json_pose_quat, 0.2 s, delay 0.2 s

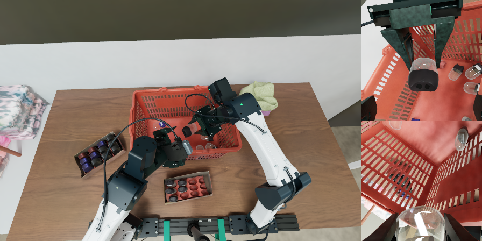R 340 -4 290, 8 58 -81, -80 -45 -40, 40. L 274 55 337, 66 -62 -43, -74 -42 -52, 87. Camera 46 59 916, 46 -2 -89, -3 -100 0
{"right": {"position": [0.340, -0.004, 0.290], "rotation": [0.291, -0.844, 0.439, 0.106], "gripper": 0.040}, "left": {"position": [0.274, 0.055, 0.337], "rotation": [0.040, 0.653, -0.535, 0.534], "gripper": 0.087}}

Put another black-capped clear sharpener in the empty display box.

{"right": {"position": [0.325, 0.002, 0.302], "rotation": [0.310, -0.843, 0.422, 0.120], "gripper": 0.035}, "left": {"position": [0.273, 0.054, 0.333], "rotation": [0.042, 0.657, -0.535, 0.530], "gripper": 0.088}}
